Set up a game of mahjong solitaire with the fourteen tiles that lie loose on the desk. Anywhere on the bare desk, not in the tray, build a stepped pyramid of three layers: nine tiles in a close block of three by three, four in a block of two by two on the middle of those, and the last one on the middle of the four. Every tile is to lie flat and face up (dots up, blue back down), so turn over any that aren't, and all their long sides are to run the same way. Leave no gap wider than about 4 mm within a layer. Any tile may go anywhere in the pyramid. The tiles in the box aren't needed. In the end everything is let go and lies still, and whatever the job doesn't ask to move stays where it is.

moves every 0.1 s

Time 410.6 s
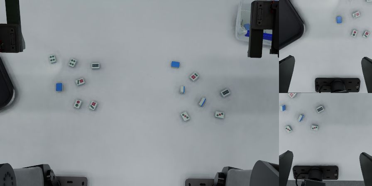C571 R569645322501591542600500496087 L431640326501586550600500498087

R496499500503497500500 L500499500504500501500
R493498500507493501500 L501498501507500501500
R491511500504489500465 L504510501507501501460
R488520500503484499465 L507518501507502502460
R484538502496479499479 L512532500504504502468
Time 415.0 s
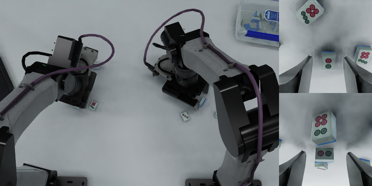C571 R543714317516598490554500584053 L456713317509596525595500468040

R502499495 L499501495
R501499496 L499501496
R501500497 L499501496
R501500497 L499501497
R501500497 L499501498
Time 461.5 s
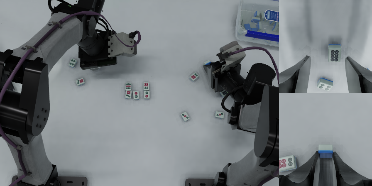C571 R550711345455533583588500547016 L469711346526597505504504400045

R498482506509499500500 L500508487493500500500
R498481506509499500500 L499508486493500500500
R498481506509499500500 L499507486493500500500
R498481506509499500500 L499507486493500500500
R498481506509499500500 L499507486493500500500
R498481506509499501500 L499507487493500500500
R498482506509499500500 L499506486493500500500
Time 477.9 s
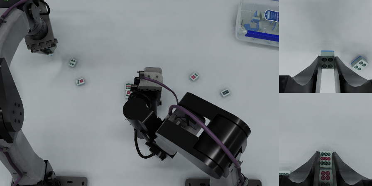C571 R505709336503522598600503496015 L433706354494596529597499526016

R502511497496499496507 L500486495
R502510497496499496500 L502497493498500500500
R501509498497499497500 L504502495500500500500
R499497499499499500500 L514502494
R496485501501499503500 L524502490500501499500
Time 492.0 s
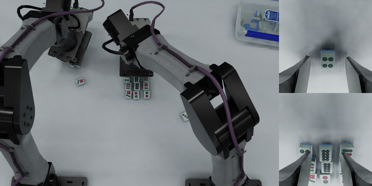C571 R498709338500594533600501497050 L450714349510597524593500464045

R493453519531503505540
R491457519537504505526
R491462518540504505519
R491461520543504505506
R492459519545504506500
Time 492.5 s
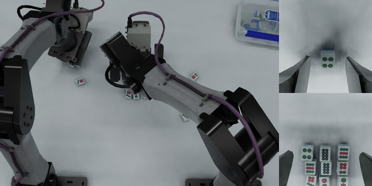C571 R498704338500580560600501498087 L450714349510597524593500464045

R492455518546504507500
R492451517546505508500
R491447517546506510500
R493453513545506509500
R495459509543506509500
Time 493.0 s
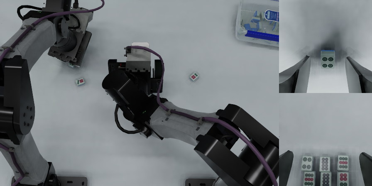C571 R498702337501542591600501499087 L450714349510597524593500464045

R496464505539505508500
R497469502535504508500
R495476502528502509500
R493482503523501510500
R494494504515501506500
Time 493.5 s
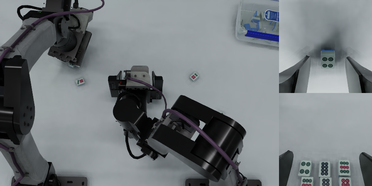C571 R498704337501515599600500499087 L450714349510597524593500464045

R497507502509500502500
R499508500506500500500
R499506499503500500500
R498499498503500503500
R498497497503501506500
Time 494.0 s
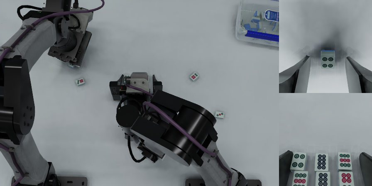C571 R499711337502512599600497498087 L450714349510597524593500464045

R498497497502500506500
R497497497502500505500
R497496498502500504500
R497496499502500503500
R497496499501499503500
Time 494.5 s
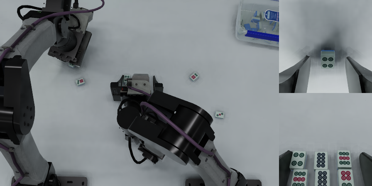C571 R499711336503511599600499497087 L450714349510597524593500464045

R496496499501499503500
R496496499501499503500
R496496499501499503500
R497496499501499503500
R496496499501499503500
R497496499
R497496499
R496496499
R496496499
R497496499
R497496499
R497496499
R497496499
R497496499
R497496499
R497496500
R497496501
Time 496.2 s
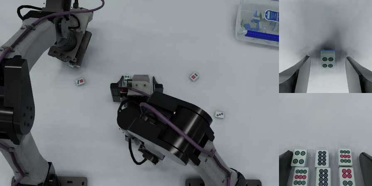C571 R499711336503511599600500497087 L450714349510597524593500464045

R498496501
R498496501
R498496501
R498496501501500502489 L500500500500500499465
R498496501501500502489 L500500500500500499465
R498496501501500501493 L500500500500500500478
R498496501 L500500500500500500495
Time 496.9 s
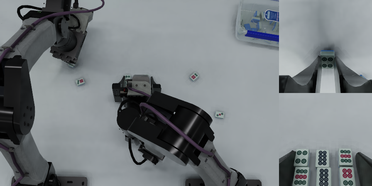C571 R499711335502511599600500498076 L450714349510597524593500464016

R499496501 L500500500500500500495
R499496502 L500500500500500499495
R499496502501500501485 L500500500500500500504
R499496502501500501485
R499496502501500501491
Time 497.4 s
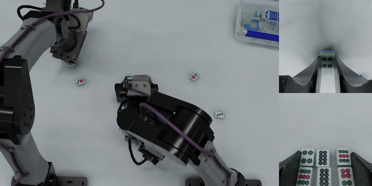C571 R499711335502511599600500498062 L450714349510597524593500464016

R499496502
R499496502
R499496502
R499497501501500501490
R499497501501500501490
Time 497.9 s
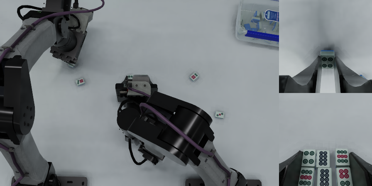C571 R499711335502510599600501498056 L450714349510597524593500464016

R499497501501500501493
R499498501
hold
hold
R500499501500500500495 L500485498
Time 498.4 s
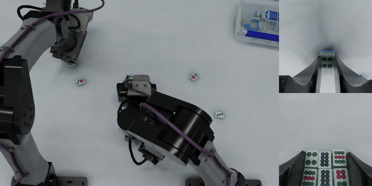C571 R499711336502510599600502498051 L450714349510597524593500464016

R500499501500500500495 L500469495
L500459497
L500452500503500499500
R500499501500500500516 L500460502503500499500
R500499501500500500516 L500472499501500500500
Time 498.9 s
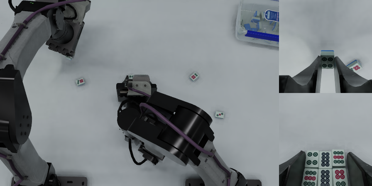C571 R499711336502510599600502498059 L451703350510596527593501463016

R498490502501500502533 L500484497
R496481503503500505523 L500489496
R494477503504500506514 L500500496498500500500
R495477503504500506500 L500510497498500500500
R496480502503500505500 L504503497500497499500
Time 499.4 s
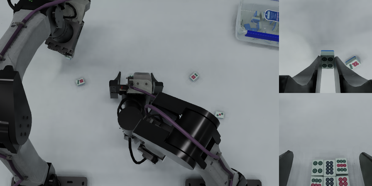C571 R497705336502507600600507498087 L451702349510596526593500463016

R497480503503500505500 L508496495501495498500
R496492502499496501500 L517496492502491498500
R495506501495492497500 L524495489502488498500
R499518493487485493460 L532494485503485498500
R504525486481479490460 L536495484503483498500
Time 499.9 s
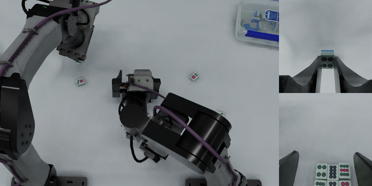C571 R497703337497508600600509502072 L458702346510596526595499468016

R515529471472470490474 L538496483503482498500
R520535460465464490500 L538496484503482497500
R531536448461457485500 L538497484503482497500
R536536440460451481500 L538496484503481497500
R538525440464448479500 L537499482501481499500
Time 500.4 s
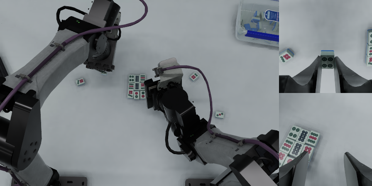C571 R513703328464540584593504537046 L478702337508596529598497483016

R536518441467447479500 L536502481499481501500
R538520440466449477500 L534502481499483501500
R541518441466452477500 L532502482499484501500
R540514440469452478500 L526502486499487501500
R539510438471452480500 L522503489498491501500
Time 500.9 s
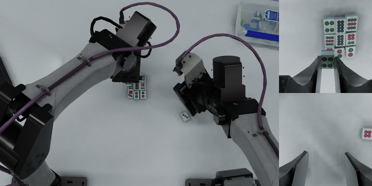C571 R532704320453572551571498570046 L493701329507595530600495493016

R542507443473454478500 L512510494498493501500
R548504449476457474500 L504517498498495501500
R544502458481462476500 L499519501499495502500
R542501465484468477500 L498521500499495503500
R531507465485475483500 L497519500499496503500
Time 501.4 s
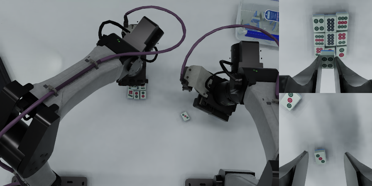C571 R550705310467593515532497595046 L497704328507595530600494496016

R522512465485481488500 L497515500499497503500
R514517478491488493500 L497512500499497503500
R510521492496493496500 L496512500499497503500
R504522492496497497500 L496512500498497503500
R501519492495499497500 L496512500498497503500
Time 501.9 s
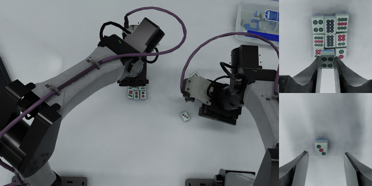C571 R555710308474596509522497598046 L497704328506595531600494497016

R499513490495500498500 L496512499498497503500
R499509489494500499500 L496511499499497503500
R499507488494500500500 L496510500499497502500
R499506488493500500500 L496510500499497502500
R498506487493500500500 L496510499498497502500
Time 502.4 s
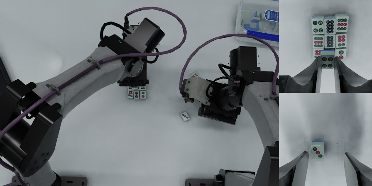C571 R556711309475596510521495598046 L497704328506595531600494497016

R498506486493500500500 L496511499498498503500
R498506487493500500500 L496511499498498503500
R498506486493500500500 L496510499498497503500
R498506486493500500500 L496511499498498503500
R498506486493500500500 L495510499498498503500
R498506486493500501500 L495511499498498503500
R498506486492500501500 L496510499498498503500
R498505487493501501500 L496510499498498503500
R498504487493501501500 L495510499498498503500
R498503488494501501500 L496510499498498503500
R498503488494500500500 L496511499498498503500
R498503488494500500500 L496510499498498503500
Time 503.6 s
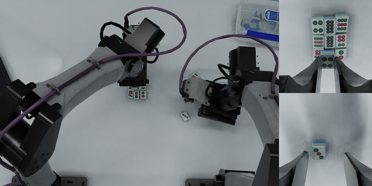C571 R556712309476597509521496598046 L497704328506595531600494497016

R498503488494500501500 L496510499498498503500
R499503488494500501500 L496510499498498503500
R499503488494500501500 L495511499498498503500
R499503488494500501500 L495511499498498503500
R499503488494501501500 L496509499499498502500
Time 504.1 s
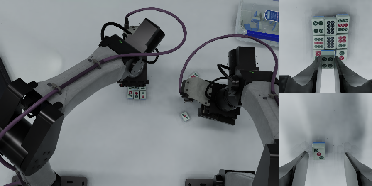C571 R555712309476597509521496598046 L497705328506595530600495497016

R499503488494501501500 L496507499499498502500
R499503488494500501500 L496507499499498502500
R498503488494500501500 L496507499499498502500
R498505484493500501500 L495510499498498503500
R498508480492500501500 L495512499498498503500
R498508479491500501500 L494516498497498504500
R498506481492500501500 L494517497496498504500
R498504486493500501464 L494518497496498504500
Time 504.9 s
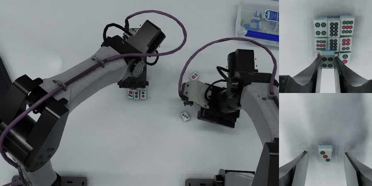C571 R555714306475597507521499598039 L496708327503596528600498498016

R499503486494500501464 L494517496496498504500
R499503486494500501479 L494515497497498504500
R499503487494501501495 L495513497497498504500
R498503487494501501495 L495510498498498503500
R498503486494500501495 L496507498498499502500
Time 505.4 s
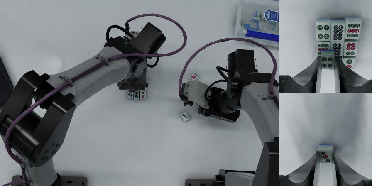C571 R555714306475597507521499598016 L495711327501597525600500498016

R499490485494500500504 L496507498498499502514
R499477482494500500500 L496507498498499502507
R499466486496501500500 L496507498
R500458496500501500500 L496506498
R498464500500505500500 L499494501502499499500
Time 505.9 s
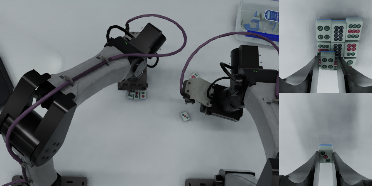C571 R555706306476597508522498598016 L495712326500597525600500498023

R497473498498509500500 L501482504505499497500
R486487505498519502500 L494478500503506498500
R476494516500527503500 L488474497501514499500
R463495525502537504500 L485465506510528496523
R456495533503545504500 L483459515518540492522
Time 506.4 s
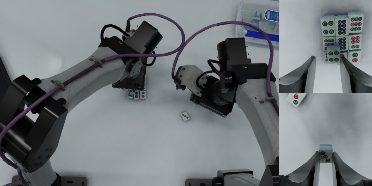C571 R547703309477597512544500590016 L492708327503596528599501485038

R449493535504550504500 L476458518523550489514
R447492537505552505500 L476458522528558487500
R446492535504553505500 L473468516528561486500
R447492534504553505500 L473476510527564486500
R446493534504552505500 L472488502522562483500
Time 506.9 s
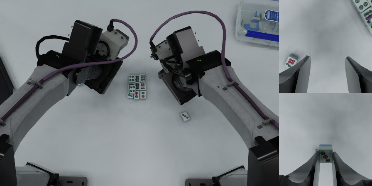C571 R528703317483596522580501559016 L475700329531587538579499439045

R446493533505552506500 L473495498518560480500
R451494528504549503500 L474499504516547482500
R455496521502546501500 L475501509513535484500
R462496517501535500500 L487512509511525487500
R468497513500526500500 L497516510511518489500
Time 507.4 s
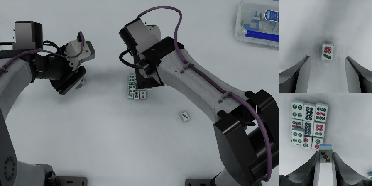C571 R506702327493595531599503513016 L457706332557578527546497411045

R483504507499517500500 L506514506508512493500
R493510504498511499500 L509515499503507497500
R500513500498507498500 L509507499502504497500
R500513500499505498500 L508501501503503497500
R501509500500503498500 L507497502503503497500
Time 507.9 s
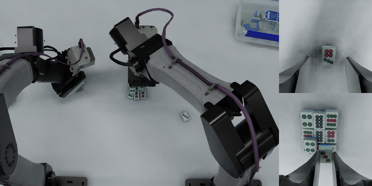C571 R501705328496596529600505499015 L457713332559576525540498409045

R501507499500502498500 L507497501502502497500
R501506500 L507497500502502497500
R501506501 L506497500502502497500
R501506501 L506497500502502497500
R501506501 L505497500502502497500
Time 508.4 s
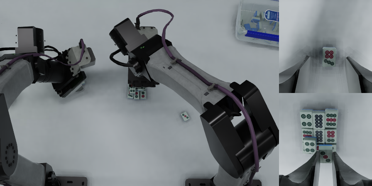C571 R501705327496596529600505498015 L457713332560576525540499408045

R501506501 L506496500501502497500
R501506501 L506496500501502497500
R501505500 L506496500501502497500
R501503500 L506496500501502497500
L506496500501502497500
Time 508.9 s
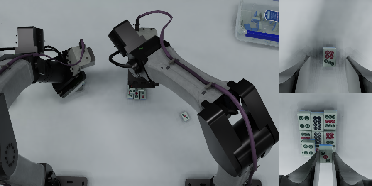C571 R501707327498596529600503498015 L457713332560576525540499408045

L505496500501502497500
L505496500501502497500
L505496500501502497500
L505496500501502497500
L505496500501502497500
L505496500501502497500
L505496500501502497500
L505496500501502497500
L504497500501502497500
L503497501
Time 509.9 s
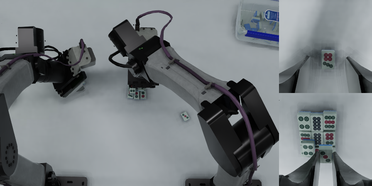C571 R502707327498596529600503497016 L458712332562575525539499408045

L501498501
hold
hold
hold
R500503500499500499500 L499501500500500500487
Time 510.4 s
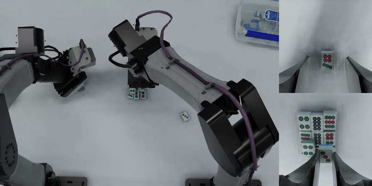C571 R502707327498596529600503497016 L459712332562574525538499407043

R501506499 L499502500499499500487
R502509498498500498500 L499502500499499500470
R502509498497500497500 L499502499499499500477
R501509498497500497500 L499502499499499500486
R501508498497500498500 L499502500499499500495
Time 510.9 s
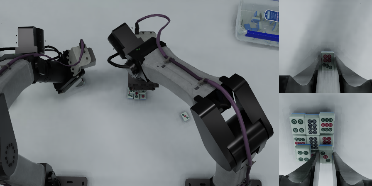C571 R502711326501597526600500497016 L459712332562574525538499407015

R501502500 L499489498499499500495
L499476496498499500495
R501501500499500499514 L499466497499499501505
R500501500499500499507 L498457501
L498461503504499501500
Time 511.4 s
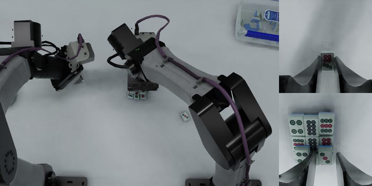C571 R502712326502597525600499498024 L459705332562574524538499407015

L498470502503499501500
R498485503503500503500 L498485502502496501500
R496473506506500505500 L498492507503492501500
R500468504505502504500 L503491513504483500500
R505462503503504503500 L508490517505475500500
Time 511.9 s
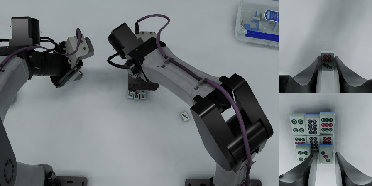C571 R502711326501597526600500497023 L459701333562573527541499409015

R518463503498514504500 L516488519505465499500
R532466502493523505500 L520485522506457497500
R556478505487536505523 L522485522507451496500
R570488506483545506523 L521485522507448495500
R576493511485548508514 L520492519505447496500
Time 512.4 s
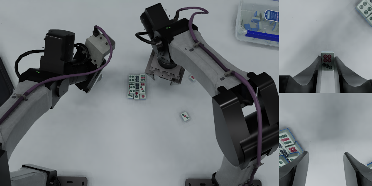C571 R522705332507598516591500459045 L474702333547573549574498432015

R576496515487548510500 L518498517504446497500
R556509514492536510500 L520490522507446494500
R537522513496524509500 L523482527511446492500
R513525503497511505500 L521486522509449495500
R500523498498504501500 L521486517508453498500
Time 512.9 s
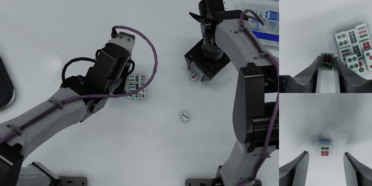C571 R544712337507600506567500426045 L489703332522574564596496472015

R497513498 L518486515507462498500
R496505499 L515490511506470500500
R497501500 L504498510505479500500
R498501498 L498505508505485501500
R498501497 L492506508505488501500
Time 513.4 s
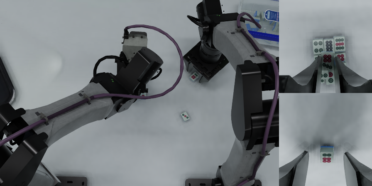C571 R543714337507600507566500425045 L497704332509574566600496492016

R498501496 L493505507505490501500
R499501496 L494502507506491500500
R499501496 L493500508506492500500
R499501496 L493499509507492501500
R499501496 L493497510507492501500
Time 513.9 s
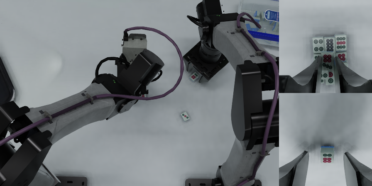C571 R543714337507600507566500425045 L497706332507575566600496494016

R499501496 L493497510507493501500
R499500496 L493497510507493501500
R499500497 L493497510507493501500
R498500497 L493497510506493501500
R499500498 L493497509506493501500
R499499498 L493497509506493501500
R499499498 L493497509506493501500
R499499498 L493497509506493501500
R498499498 L493497509506493501500
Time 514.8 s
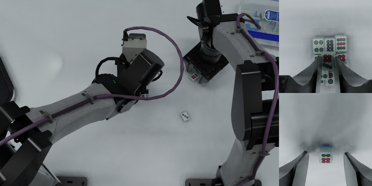C571 R543714337507600506566500425045 L497706332507574567600496495016

R499499498 L493498509506494501500
R499499498 L494498507505495501500
R498499498 L496499505503496501500
R498499498 L497499504503497500500
R499499498 L498499503
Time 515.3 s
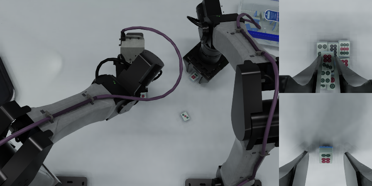C571 R543714337507600506566500425045 L496705333504572569600496499016

R499499498 L498498503
R499499498 L498498503
R498499498 L498498503
R498499498 L498498502
R499499498 L498498502
R499499498 L498498502
R499499498 L498498502
R498499498499500501465 L498501502501499502500
R498499498499500501465 L497504501
